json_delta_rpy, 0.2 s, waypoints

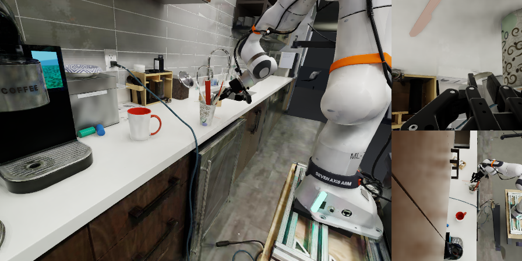R 541 -258 307, 68 40 -62, -49 87 4, 20. Camera 91 629 554, 47 -78 -40, -83 -55 9

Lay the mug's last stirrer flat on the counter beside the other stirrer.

{"arm": {"position": {"x": -9.2, "y": -9.2, "z": -33.7}, "rotation": {"roll": -0.8, "pitch": -3.2, "yaw": 2.4}, "grip": 0.00}}
